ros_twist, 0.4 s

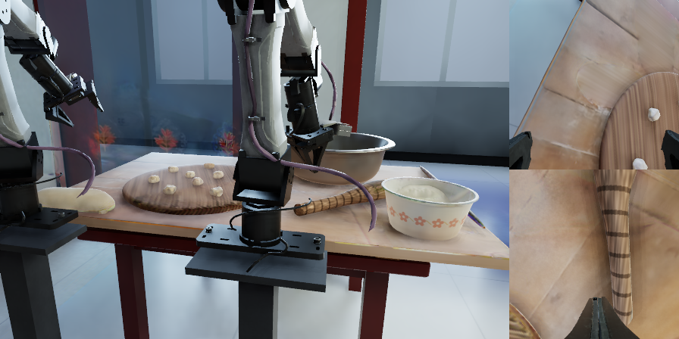R 261 -294 98, 19 -20 -96, -78 -62 -3, 0. L 319 319 189, 64 -13 -75, 36 -82 45, 83. Camera -507 -332 294, 94 21 -26, 22 -98 0

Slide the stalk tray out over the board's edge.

right_twist: {linear: {x: -0.054, y: 0.165, z: -0.084}, angular: {x: 0.32, y: -0.17, z: 0.29}}
right_gripper: {position: 0.000}
left_twist: {linear: {x: 0.087, y: 0.061, z: -0.136}, angular: {x: -0.95, y: -0.50, z: 0.16}}
left_gripper: {position: 0.072}
